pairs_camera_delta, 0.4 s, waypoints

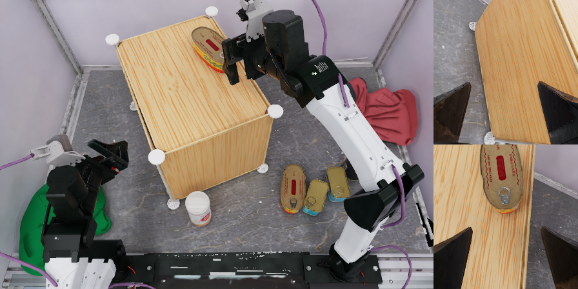R 59 -202 784, -47 -46 75, 86 -45 26, 84. L -266 17 817, -3 -75 66, 80 -42 -43, 84. Camera 961, -3 -50 -86

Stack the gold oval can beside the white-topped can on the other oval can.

R: position x=+122 y=+114 z=-49 rotation rx=-20.8 ry=+11.7 rz=+9.0 grip=+1 | L: position x=+0 y=+0 z=+0
